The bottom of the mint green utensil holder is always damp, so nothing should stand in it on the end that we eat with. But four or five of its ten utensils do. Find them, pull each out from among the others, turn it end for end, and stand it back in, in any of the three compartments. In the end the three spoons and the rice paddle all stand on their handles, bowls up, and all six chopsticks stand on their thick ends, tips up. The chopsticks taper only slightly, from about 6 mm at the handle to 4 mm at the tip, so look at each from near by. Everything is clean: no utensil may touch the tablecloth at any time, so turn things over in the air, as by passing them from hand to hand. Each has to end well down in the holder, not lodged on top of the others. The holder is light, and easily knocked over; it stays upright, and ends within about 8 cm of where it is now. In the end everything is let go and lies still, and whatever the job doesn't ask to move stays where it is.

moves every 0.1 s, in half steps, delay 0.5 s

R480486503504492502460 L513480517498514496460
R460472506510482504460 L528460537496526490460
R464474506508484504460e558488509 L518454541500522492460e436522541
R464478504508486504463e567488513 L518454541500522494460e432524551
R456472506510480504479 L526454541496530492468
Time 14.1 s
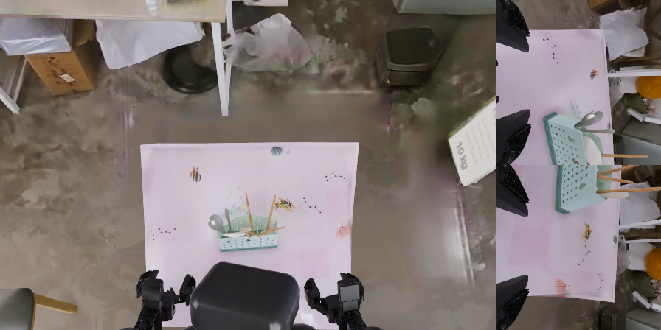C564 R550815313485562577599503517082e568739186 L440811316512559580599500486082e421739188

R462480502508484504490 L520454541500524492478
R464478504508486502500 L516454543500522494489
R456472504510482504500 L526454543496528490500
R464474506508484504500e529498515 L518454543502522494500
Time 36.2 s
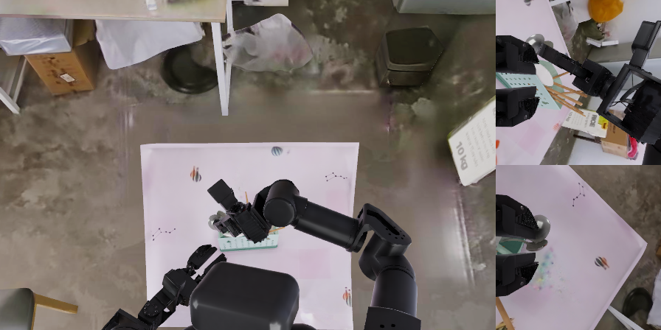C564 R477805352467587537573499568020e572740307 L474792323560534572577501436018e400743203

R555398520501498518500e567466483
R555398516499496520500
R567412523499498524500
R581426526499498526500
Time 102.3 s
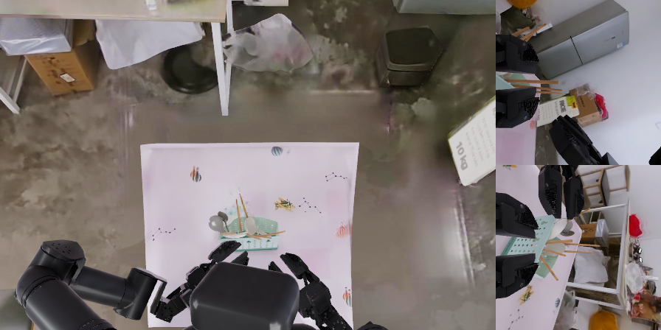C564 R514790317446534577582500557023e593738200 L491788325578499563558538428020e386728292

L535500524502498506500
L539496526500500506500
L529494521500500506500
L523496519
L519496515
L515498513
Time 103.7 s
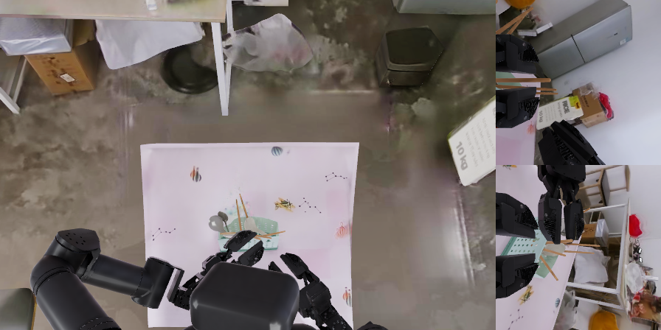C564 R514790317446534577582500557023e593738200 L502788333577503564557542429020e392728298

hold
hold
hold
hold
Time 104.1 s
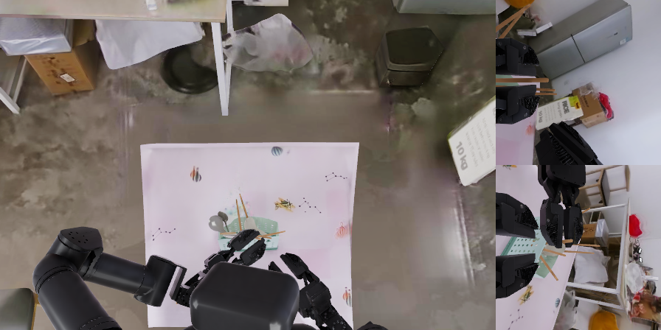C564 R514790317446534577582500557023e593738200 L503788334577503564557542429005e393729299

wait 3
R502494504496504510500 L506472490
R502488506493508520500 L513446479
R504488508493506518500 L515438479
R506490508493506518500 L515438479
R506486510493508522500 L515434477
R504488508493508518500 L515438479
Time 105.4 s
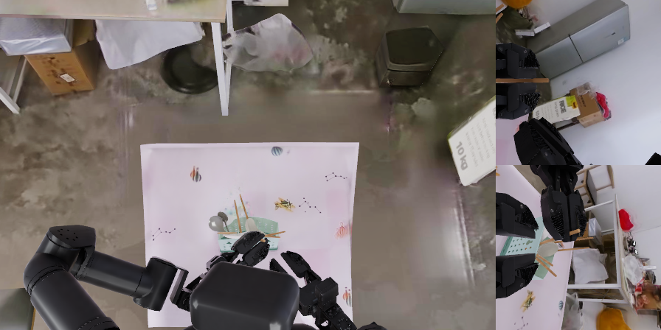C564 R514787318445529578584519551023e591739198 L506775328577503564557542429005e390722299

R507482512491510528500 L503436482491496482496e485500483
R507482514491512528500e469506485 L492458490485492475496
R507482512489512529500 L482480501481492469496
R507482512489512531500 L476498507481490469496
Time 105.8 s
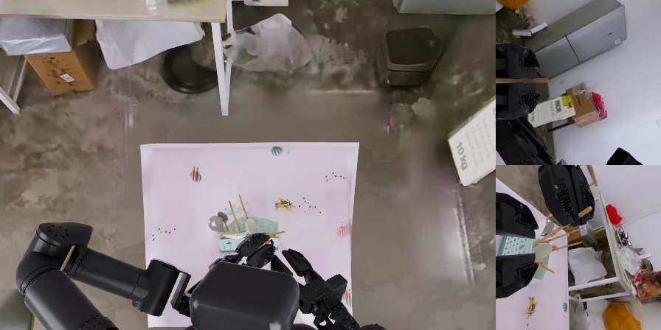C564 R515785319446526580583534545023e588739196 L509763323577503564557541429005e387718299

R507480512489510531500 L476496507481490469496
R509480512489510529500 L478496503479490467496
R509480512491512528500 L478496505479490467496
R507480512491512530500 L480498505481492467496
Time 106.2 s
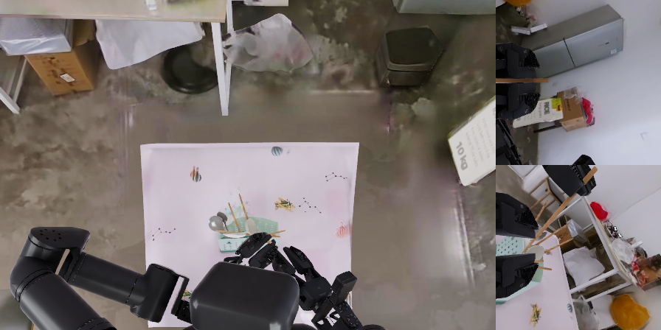C564 R516782322447521582576554535023e584740194 L508755322574496567566524428005e386720296

R505482512489510531500e496504500 L478496505481492467496
R507482512489510529500e502502504 L478496503481492469496
R507480512489510529500 L480496503481490469496
R505478512489512531500 L480496505479490467496
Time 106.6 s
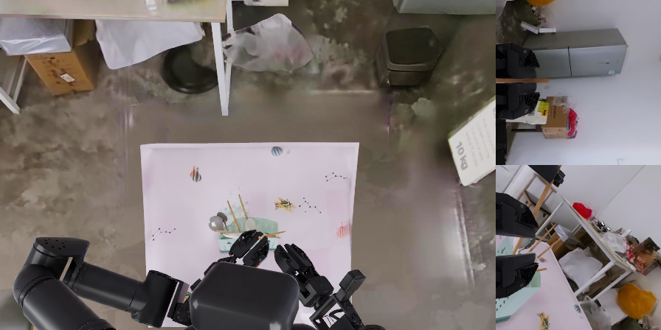C564 R518778324450516585565572524023e580741193 L503754323567490573573497432005e386726293

R505478514491512530500 L480496505479492467496
R503480512491512530500e502504504 L478496505481492467496
R505480512489512531500e510504508 L478496505481490467496
R502480510489510531500 L480496505479492467496e509536472
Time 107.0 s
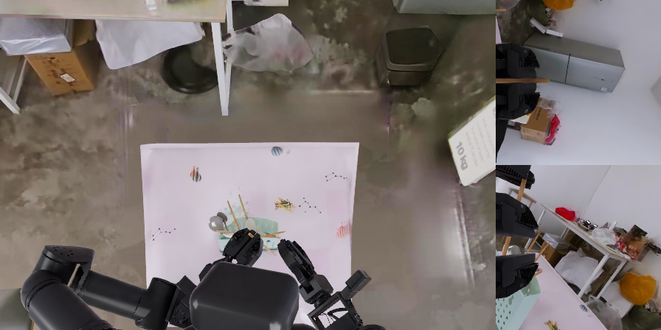C564 R519774326454513588548587513023e578742192 L498753325559486579574471439005e388733290

R503476512491510530500 L480496507479492467496e507534470
R505478514489510531500 L475498515479490467496
R505478514489510531500e500506506 L477496519479490467496
R505476514491512528500e504506508 L477496525481490467496
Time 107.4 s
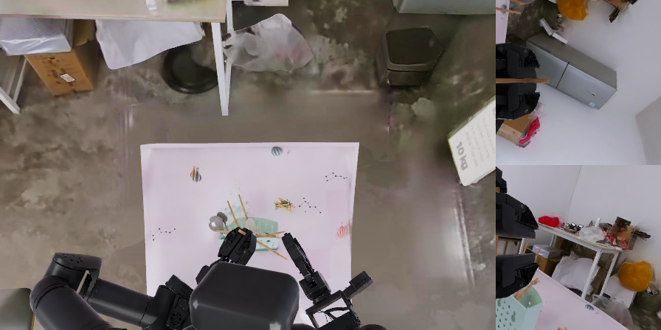C564 R520771328459510591528596502023e576742192 L493752326550484585567446450005e390739287

R503476512491512530500 L477496531481490467496e511520485
R500480510491510530500 L478494549481492469496e510510500
R500484508491508526500 L481490559483494471495
R500488506493506518500e512506509 L488484551491496478495
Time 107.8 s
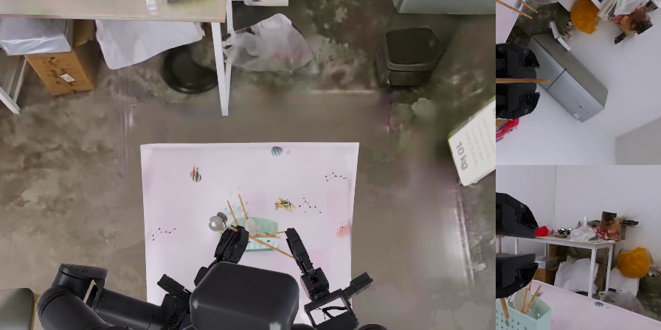C564 R522767331464509593506600492023e574743192 L488751329541486590555424464005e393745283

R500490506495504512500e523506513 L494484540495498484495
R496494504494502510500 L496488536495498488495e502496508
R498494502496502510500 L498488534498498490495e498498500
R500496502498502508500 L493492526496498490495
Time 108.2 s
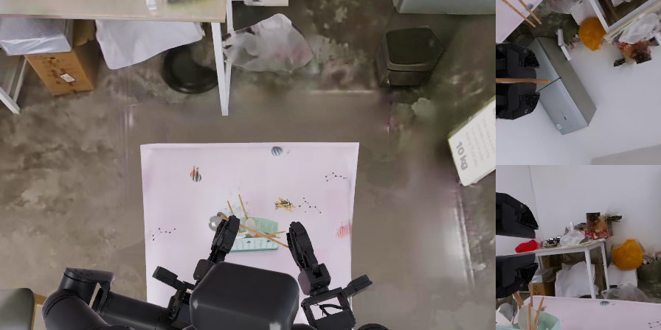C564 R523763333470508595484598486023e573744192 L483752338533493594539410480006e395747284

R500496502498502506500e514504509 L495492520498498492495
R500496504498502506500e519504511 L499492516
R498494502498502506500 L501492514500500494495e494502492
R500492502 L499498514498500494495e491504486
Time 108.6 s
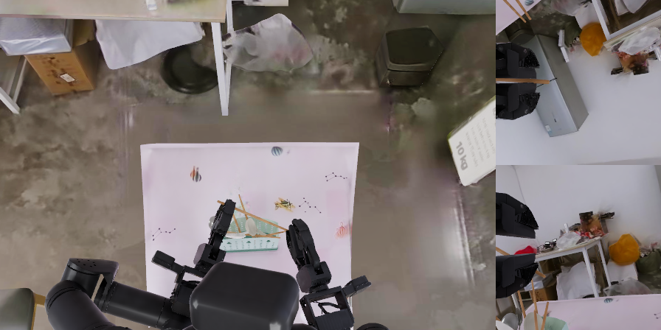C564 R523762334472509595476596484023e575745194 L482750346530494595532407484006e396745288

R500494502500502504500 L495502514496498496496
R500496504498502506500e510504508 L497500514496498496496
R500496502e514504509 L498496508
R498492502 L502494502e491504486
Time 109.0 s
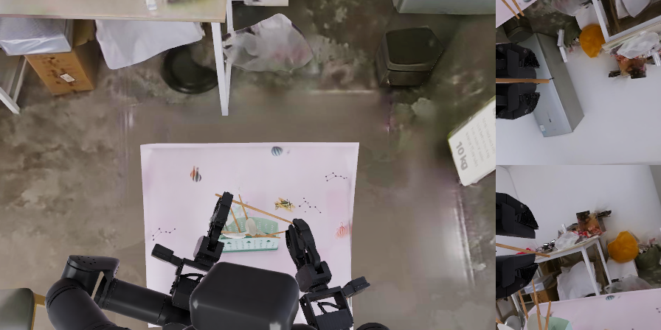C564 R523762334473510596472594482023e576745194 L481749350529493595528405485005e396745288

R500494502 Le491506482
R500494502
R500496502
hold
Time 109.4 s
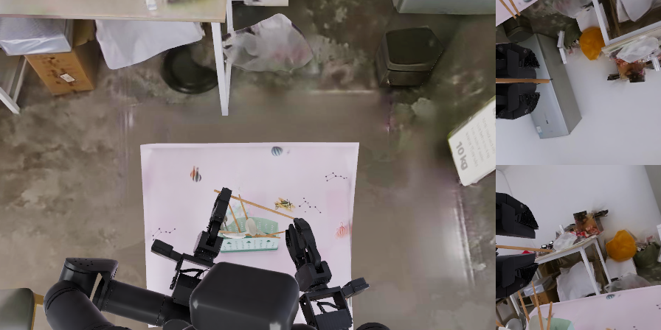C564 R523762334474511596470593481023e576746195 L480750353528495596526404487005e396745287

hold
hold
hold
hold
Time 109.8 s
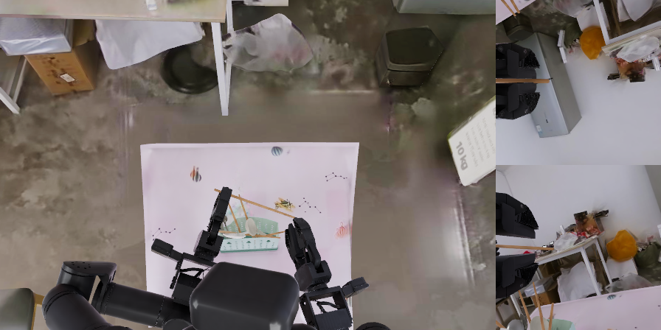C564 R523761334473510596469593481023e577746196 L480750353528495596525404487005e395746286

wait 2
R492504510500504502500
R487508521498508502500
R485510521496508502500
R491506516e495524524
R495506516e515520527
R493506514
R493504514
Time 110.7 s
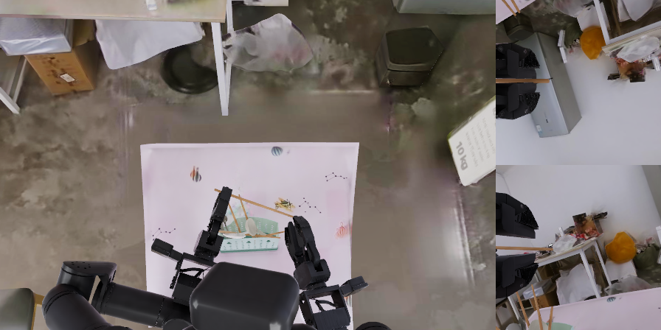C564 R522761336477510597468593483023e575748197 L480749353528495596525404487005e395746286

R495506514
R497504514e513514525
R498504508500500500477e515510519
R496502502500500500477
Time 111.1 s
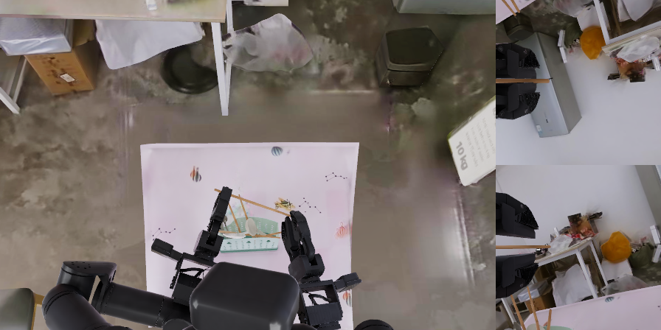C564 R521762340478510597467593483023e573753201 L480749353528495596525404487005e395746286

R498504498500500500484
hold
hold
hold
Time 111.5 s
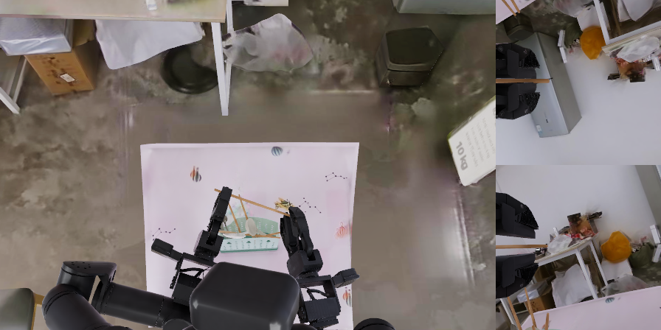C564 R520762342478510597467593483017e573755204 L480749353528495596525404487005e395746286

hold
hold
hold
hold
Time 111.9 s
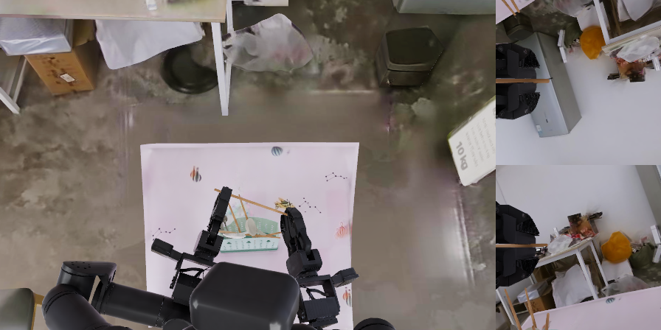C564 R520762342478510597467593483004e574755204 L480749353528494596525404487005e395746286

L500500500500500500518
L500500500500500500518
L500500500500500500514
L500500500500500500506
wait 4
L470492499
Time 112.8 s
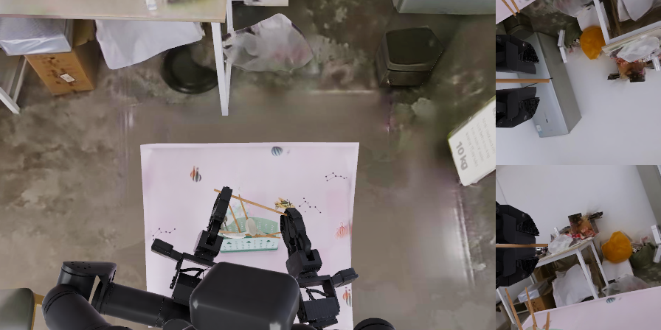C564 R520762342478510597467593483004e574755204 L480749353528494596525404487021e394745286

L442486501
L426480501
Re514502509 L452486500e446466458
Re517502511 L471508487503506516500e445472438
R498496502 L473528473507512530500
R494494506503494486497 L481540469508514536500
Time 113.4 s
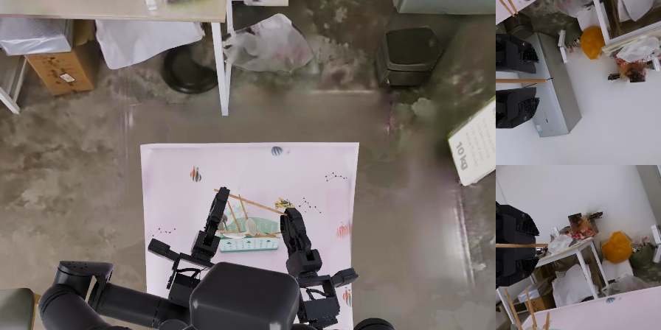C564 R520762342478510597467593483004e574755204 L475748352528495596525404487021e390742284

R489490513507486470497 L496544466508514538500
R487492515508484464497 L503542468510514538500
R489492515508484464497 L501544468508514536500e479480467
R489494513506484466497 L501544468508514536500e481480469
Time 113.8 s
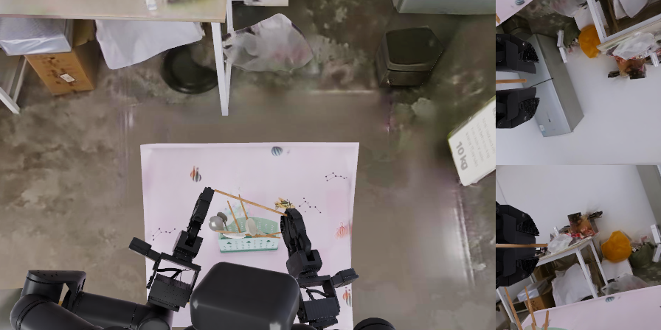C564 R520763342478511597467593482004e577756206 L467749350533495594534408483021e380734277

R491492514508484466497 L501544468510514536500
R489490515510484466497 L503544468510514538500
R491490516510486464497 L503544468508514538500
R491492516508486464497 L503542470510514536500
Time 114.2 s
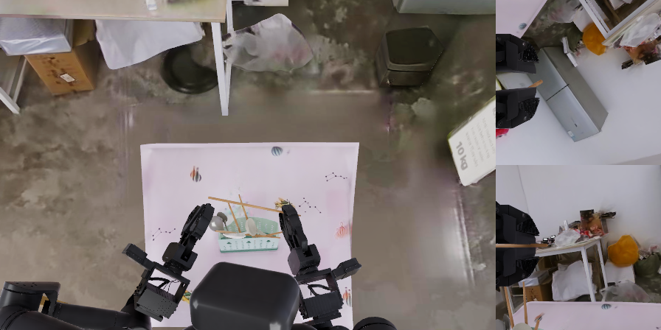C564 R517762344471512595492598485004e582756211 L468758343544500590554421473021e374728270

R491490516508484466497 L501542470510514536500
R491486514508484466497 L503544470510514536500
R491484516510484464497 L501542470510514536500
R489484517510484466497 L503542470510514538500
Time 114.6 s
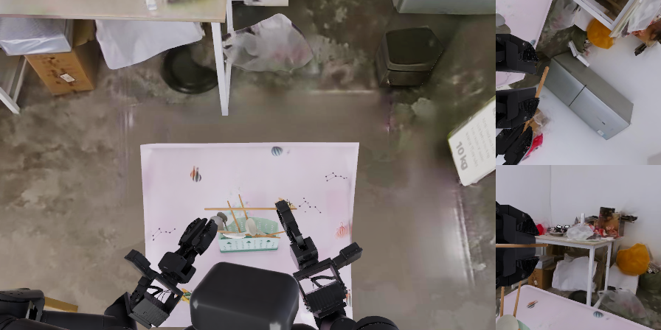C564 R514760347463515592519598491004e590756220 L469767335552508585570439462021e371724265

R491486516510486466497e524494551 L501540470510514536500
R489486515510484466497e522492553 L505538470508514536500
R489484517510484466497 L503542470508514536500
R491484518510486464497 L505538470509516534500
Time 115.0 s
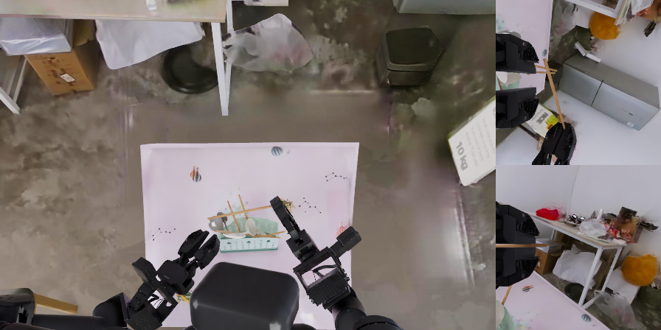C564 R512760349457521588544590499004e596756229 L470776329558516580578461451021e369720263

R491484516508486466497 L503538470509514534500
R492488508507490480497 L501522482507508522500
R492486510507490480497 L502504496502502506500
R488492509507486470497
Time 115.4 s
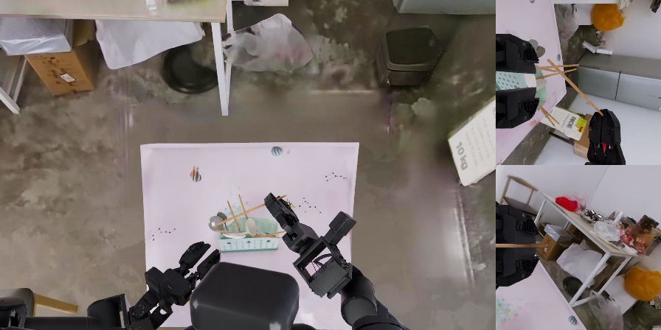C564 R509759352453528584564576511004e601754239 L471785322560528575580485441021e367718260

R489486517510484466497
R489488517508484466497
R491488516508484466497
R491486518510484466497
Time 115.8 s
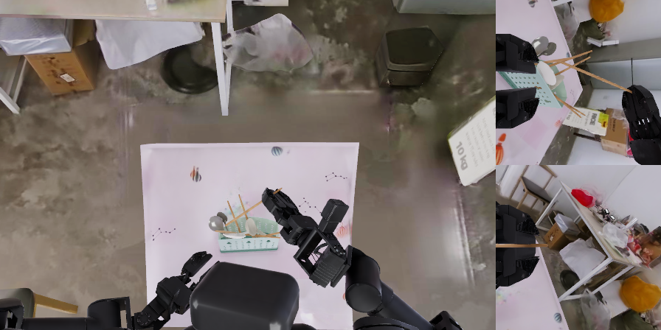C564 R507757353452534581577561519004e604752251 L471791318560534572577500436021e367717260

R495492512507492480497
R494492510505492482497
R492496508505490476497
R497490514507492478497
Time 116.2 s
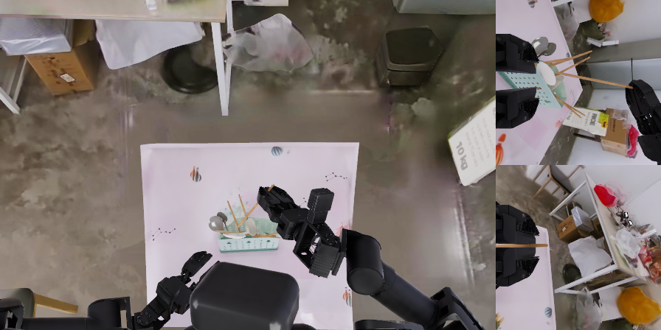C564 R505756356452541578586539532004e605749263 L471790318560534572577500436021e367716260

R495492512505490478497
R493494512507490476497
R495490514507492478497e482486545
R496496508503496488497
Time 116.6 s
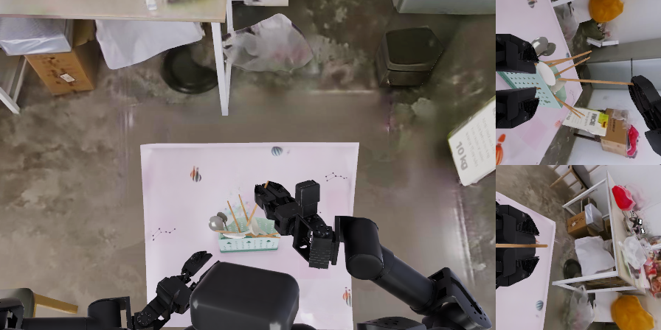C564 R503755358454546576589522540004e604746273 L471790318560534572577500436021e367716260

R500496506
hold
hold
hold
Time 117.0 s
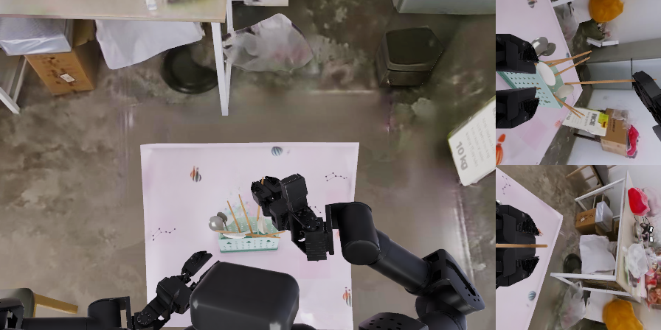C564 R501754359456551574588506548004e602744282 L471790318560534572577500436021e367716260

hold
hold
hold
hold
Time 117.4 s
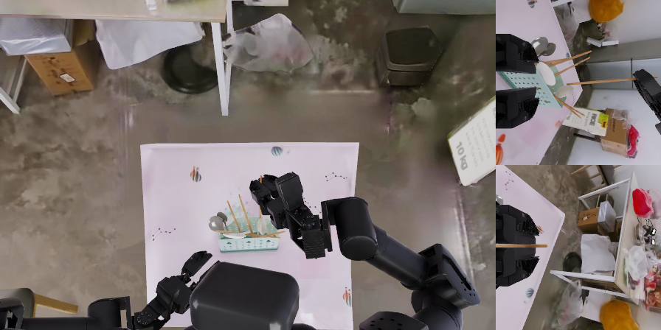C564 R501753360457551575588504548004e600743284 L471790318560534572577500436021e367716260

hold
R500530498498500498497
R498560498496498496497
R498576490
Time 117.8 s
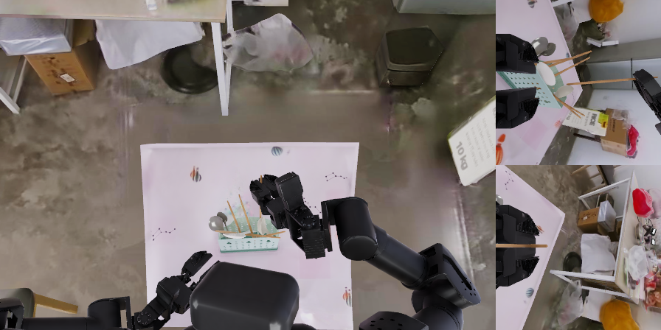C564 R501753360457551575588504548004e601743284 L471790318560534572577500436021e367716260

R499574488
R499574486
R499574486
R501568486
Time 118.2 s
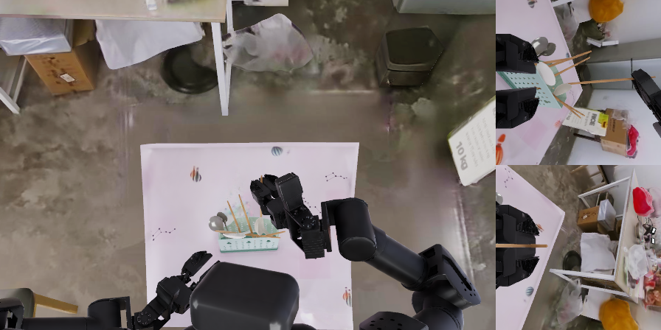C564 R501758360457551574588503548004e601744282 L471790318560534572577500436021e367716260

R501558486e498518466
R500546490e497518470
R498528494
R500520496
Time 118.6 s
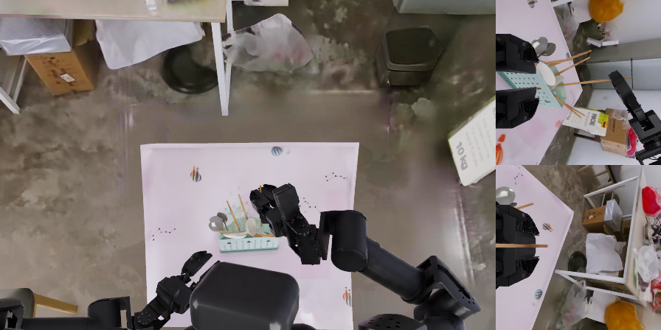C564 R501772359457552574588503548004e601748276 L471790318560534572577500436021e367716260

R498522494
R500526494
R500522494
R500518496
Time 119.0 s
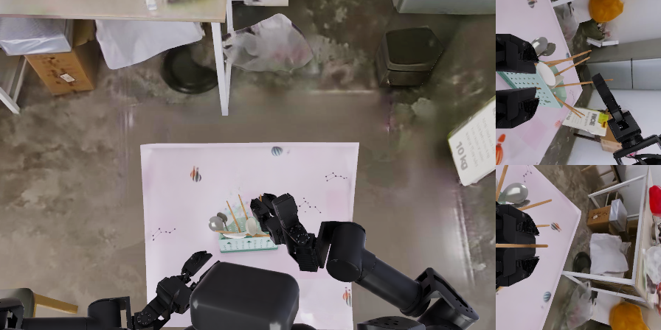C564 R502780357458553574588503548004e601750271 L471790318560534572577500436021e367716260

R500518496
R500518496
R500516496
R500510496
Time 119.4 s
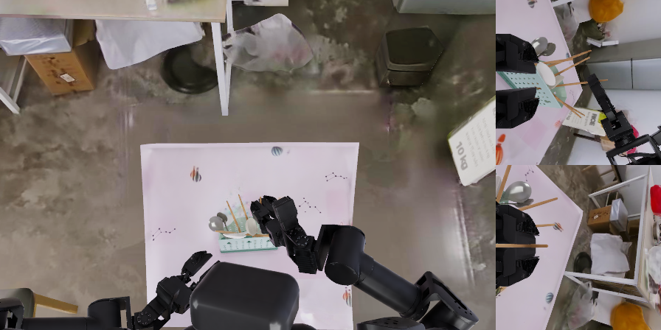C564 R502784357458552574588503548004e601751269 L471790318560534572577500436021e367716260

R500506498
R500504498500500500514
R498502498500500500513
R498502498500500500510
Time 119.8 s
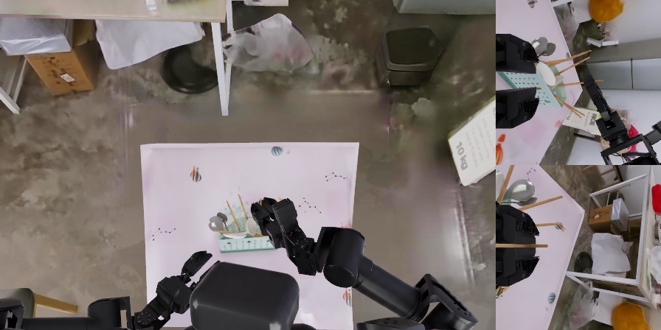C564 R502787357457553574588503548004e601751268 L471790318560534572577500436021e367716260

R498502498500500502505
hold
hold
hold
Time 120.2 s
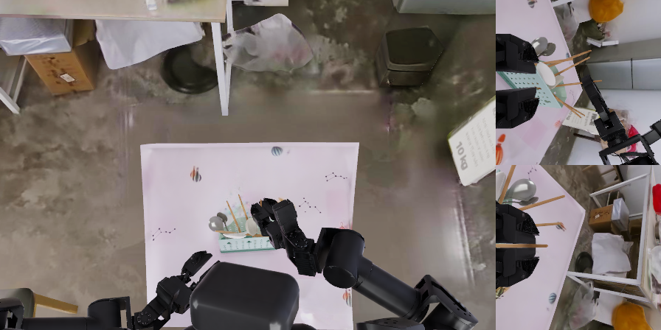C564 R502787356458553574588503548011e601751268 L471790318560534572577500436021e367716260

hold
hold
hold
hold
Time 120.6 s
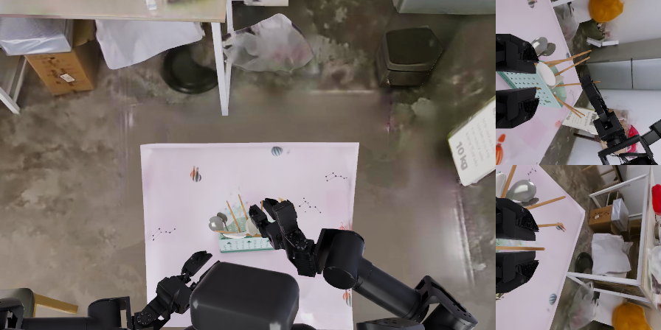C564 R502787356457552574588504548015e602751266 L471790318560534572577500436021e367716260

hold
R517480471
R533460442
R541454440502500500524
R542462446502500500524
R542470450500500500519
R542472452500500500509
R546474452
R544478452
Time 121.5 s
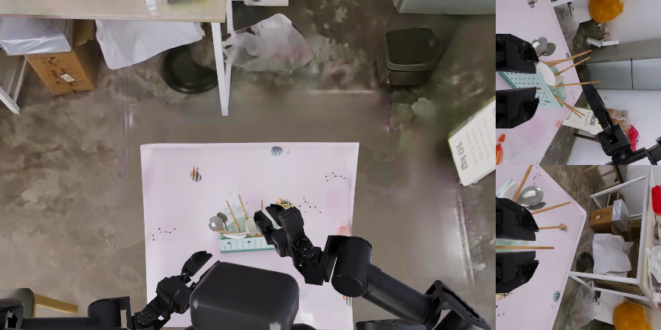C564 R507782348457552574588504548020e609745262 L471790318560534572577500436021e367716260

R529486467
R523490473
R523488473
R521490475
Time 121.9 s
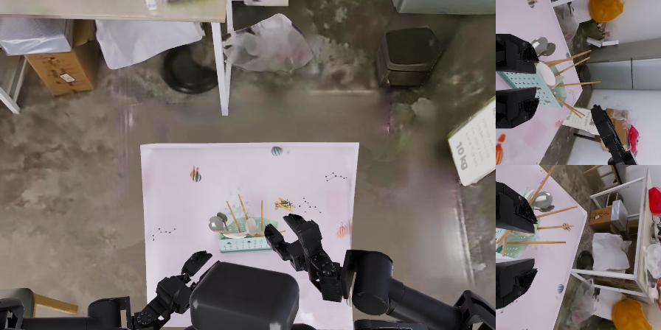C564 R516777338458552574588504548039e619731256 L471790318560534572577500436021e367716260

R517492479
R513494483
R509496484
R509496486
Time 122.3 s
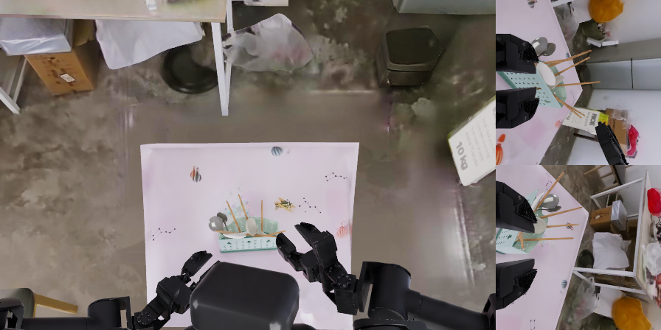C564 R523774332458552574588504548040e625716254 L471790318560534572577500436021e367716260

R509496488
R509496488
R507496488
R506498492
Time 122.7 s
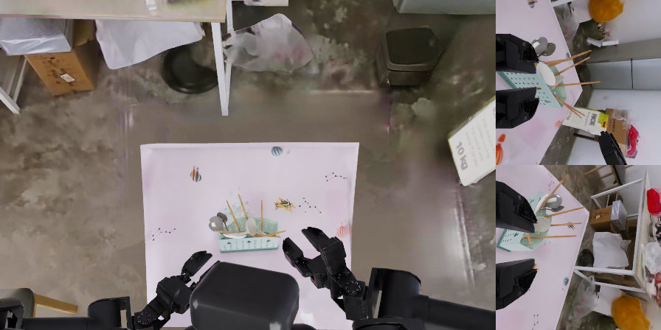C564 R526773329457552574588504548040e627704255 L471790318560534572577500436021e367716260

R502500496
hold
hold
hold
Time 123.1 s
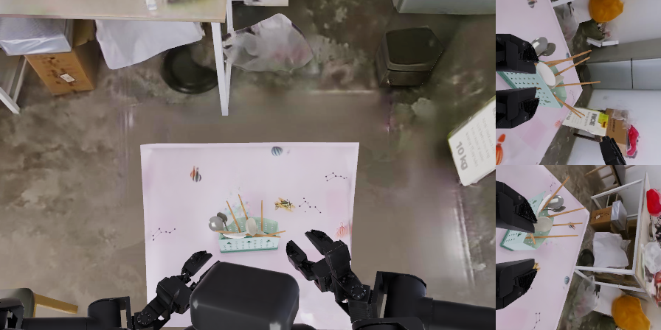C564 R528772327457552574588504548040e628698256 L471790318560534572577500436021e367716260

hold
hold
hold
hold
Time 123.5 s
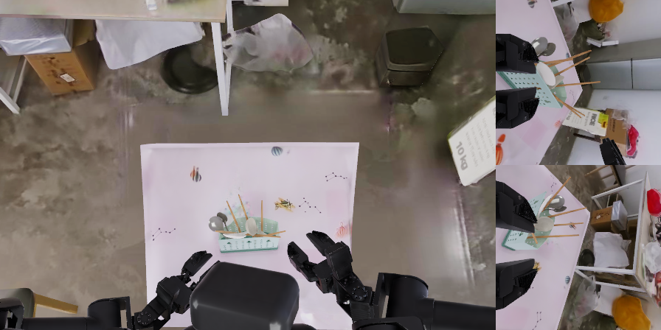C564 R528772326457552574588504548040e628696257 L471790318560534572577500436021e367716260

hold
hold
hold
hold
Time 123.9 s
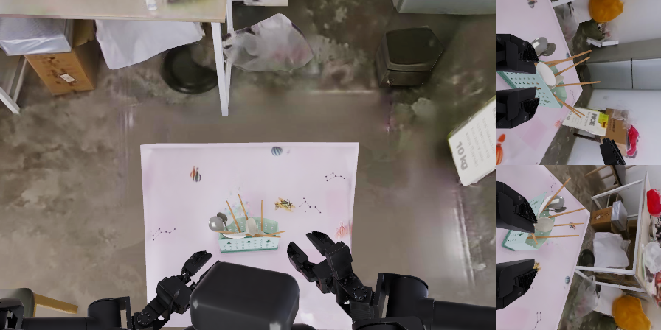C564 R528772326457552574588504548040e628696257 L471790318560534572577500436021e367716260

hold
hold
hold
hold
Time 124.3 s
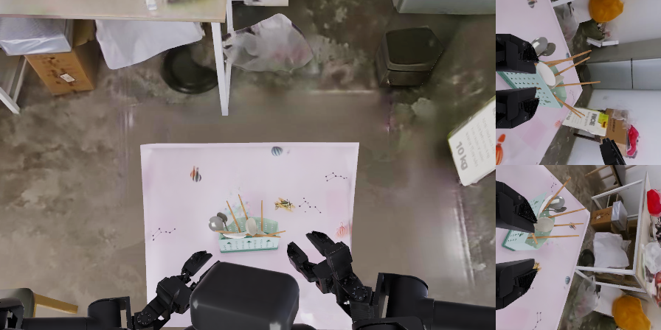C564 R528772326457552574588504548040e628696257 L471790318560534572577500436021e367716260

done
